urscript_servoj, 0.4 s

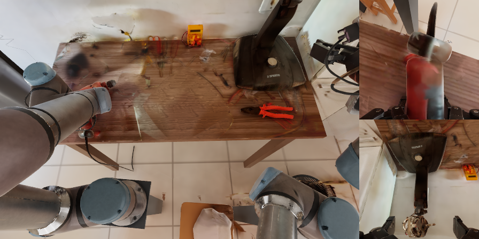R joints 63 -144 134 -135 -68 -14, 374 -233 446, 86 -2 -51, 1 100 -2, 88. L joints 106 -88 138 -140 -90 -8, 311 533 31, 0 -1 -100, -42 91 -1, 53. Camera -7 92 814, 40 5 -91, 9 -100 -2
servoj([1.0988, -2.5185, 2.3331, -2.3644, -1.1903, -0.2502]) # right
rq_move(0) # right
servoj([1.8550, -1.5285, 2.4151, -2.4458, -1.5749, -0.1343]) # left
rq_move(100) # left

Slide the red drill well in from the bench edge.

servoj([1.7160, -1.3995, 2.2589, -2.4147, -1.5740, -0.7256]) # left
rq_move(219) # left
